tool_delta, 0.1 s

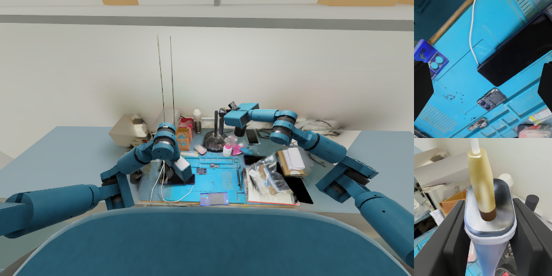R 75 429 559, -65 42 63, 69 0 72, 23. L -129 606 316, 0 100 0, -72 0 69, 71. Base. Head 0 48. Camera 782, -1 74 68, 100 1 0

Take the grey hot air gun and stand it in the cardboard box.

R500500500500500500491 L500500500500500500501 B499510506
